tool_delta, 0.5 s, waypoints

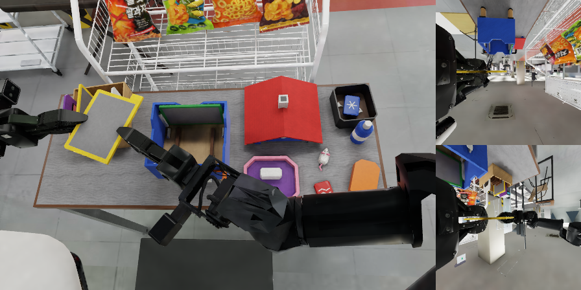R -254 538 253, -83 -1 56, 1 -100 1, 6. L -346 537 288, 99 0 11, 0 -100 0, 7. Camera 839, -11 92 37, 99 12 0

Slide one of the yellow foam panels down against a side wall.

R499499500500500500494 L500499477500500500511
